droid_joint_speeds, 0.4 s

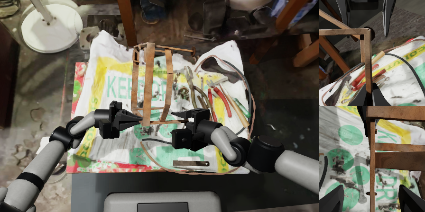R joints -32 69 -65 -128 -3 4 -12, 371 -35 217, 40 73 -56, 83 -3 55, 53. L joints -13 37 -33 -71 20 -66 -65, 391 62 189, -4 -100 -5, -82 7 -57, 4. Camera 183 13 833, 37 -1 -93, -2 -100 0

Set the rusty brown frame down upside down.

[0.00, -0.07, 0.00, 0.04, -0.01, 0.03, -0.01, 0.41, 0.00, 0.00, 0.00, 0.00, 0.00, 0.00, 0.00, 1.00]
